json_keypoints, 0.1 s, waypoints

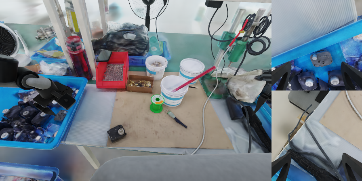R 300 -396 141, -26 34 -90, 84 54 -4, 80. L 408 361 105, 6 -4 -100, -86 51 -7, 77. Base. Camera 63 59 546, 70 -1 -72, -2 -100 -1
{"right": {"points": [331.3, -436.7, 250.0, 258.0, -423.3, 143.5, 341.9, -369.4, 139.3]}, "left": {"points": [401.0, 366.4, 225.1, 366.3, 385.6, 102.0, 449.2, 336.4, 108.8]}, "base": [0.0, 0.0, 0.000]}

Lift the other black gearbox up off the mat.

{"right": {"points": [330.6, -436.0, 250.4, 258.1, -422.9, 143.5, 341.9, -369.9, 139.3]}, "left": {"points": [369.6, 312.9, 228.5, 363.3, 365.3, 110.0, 425.1, 288.8, 113.8]}}
